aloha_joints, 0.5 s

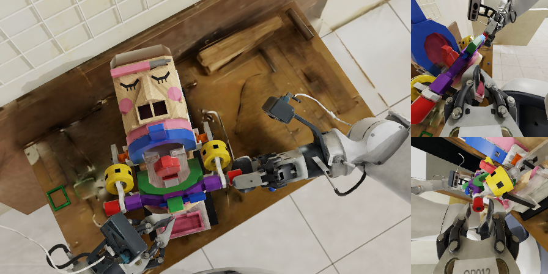R joints -68 -45 29 -67 35 -55 56, 321 -90 221, 0 100 -3, 39 -3 -92, 35. L joints 88 -50 -29 -90 73 -10 27, 285 30 209, 43 -89 -17, -90 -43 -2, 0. Camera 175 1 1114, 25 -6 -97, -25 -97 0
[1.542, -0.874, -0.510, -1.567, 1.282, -0.170, 0.463, 0.00, -1.187, -0.783, 0.510, -1.163, 0.605, -0.955, 0.970, 0.28]

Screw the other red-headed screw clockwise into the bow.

[1.542, -0.874, -0.510, -1.567, 1.282, -0.170, 0.463, 0.00, -1.244, -0.811, 0.622, -1.153, 0.548, -0.996, 0.983, 0.28]
